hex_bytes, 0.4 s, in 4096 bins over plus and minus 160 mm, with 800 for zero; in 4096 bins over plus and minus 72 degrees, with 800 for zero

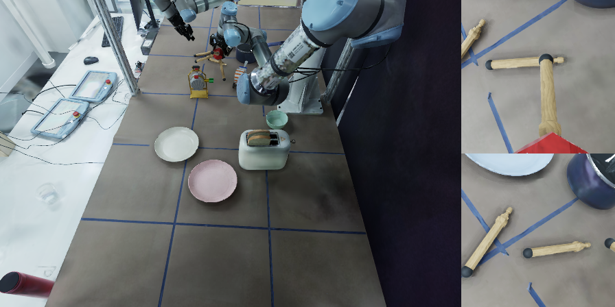R -240 816 1436, 50 86 6, 69 -36 -63, 40. L -63 835 1305, -20 94 28, 83 32 -46, 65. Camera 1008, 1 82 57, 100 -1 0

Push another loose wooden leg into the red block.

810566B25869883A498CE6DB5EF98C856994508BA1
